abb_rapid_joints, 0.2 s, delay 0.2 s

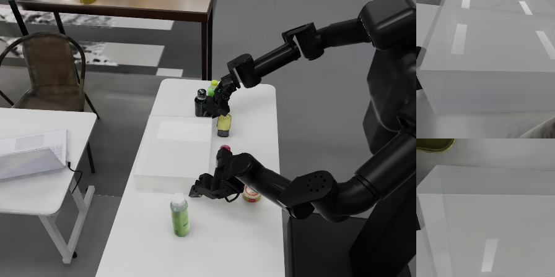R joints -50 -38 71 -61 10 6 32, 602 -247 34, 50 26 -83, 85 3 53, 0. L joints -55 31 -88 -76 4 34 -11, 590 116 33, 63 -22 -75, -77 -2 -64, 0. Camera 461 865 1050, 7 -71 -70, -99 -10 0
T_ROB_R: MoveAbsJ [-49.6,-37.7,70.6,-61.2,9.5,6.4,32.4], vmax, fine, tool0;
T_ROB_R: g_MoveTo 0.0;
T_ROB_L: MoveAbsJ [-55.1,30.6,-88.0,-76.4,4.2,34.2,-11.0], vmax, fine, tool0;
T_ROB_L: g_MoveTo 0.0;

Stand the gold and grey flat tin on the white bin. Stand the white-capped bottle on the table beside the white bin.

T_ROB_R: MoveAbsJ [-47.7,-47.8,65.3,-80.7,3.6,19.2,34.2], vmax, fine, tool0;
T_ROB_R: g_MoveTo 15.0;
T_ROB_L: MoveAbsJ [-55.0,39.1,-82.6,-92.2,9.1,41.8,-8.5], vmax, fine, tool0;
T_ROB_L: g_MoveTo 15.0;
